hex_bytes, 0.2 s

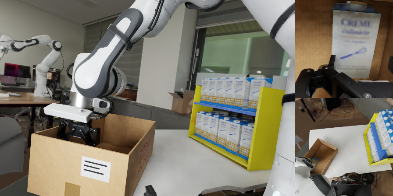R -218 263 531, -4 100 0, -98 -4 18, 87. Camera 359, 1 7 100, 99 -12 0

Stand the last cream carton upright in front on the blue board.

7FF7FD8218048007F4005
